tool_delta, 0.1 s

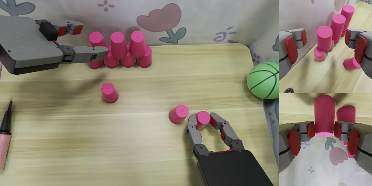R 225 640 117, -9 59 81, -99 -1 -10, 44. L -134 530 338, 56 67 48, 65 0 -76, 102. Camera 707, 3 95 30, 100 -3 0

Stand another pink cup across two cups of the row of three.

R500500500500500500499 L496514480507498493504
